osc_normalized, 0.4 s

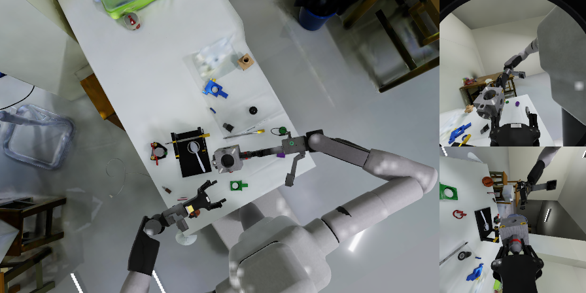R 321 -125 255, 38 90 -23, 7 22 97, 30. L 265 38 252, -11 -99 -8, -97 12 -20, 69. Camera 352 -34 1318, 5 -2 -100, -55 -84 -1

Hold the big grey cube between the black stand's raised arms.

[-0.238, 0.001, 0.019, 0.050, -0.046, 0.174, 1.00, 0.002, -0.001, 0.002, 0.000, 0.000, 0.000, -0.98]
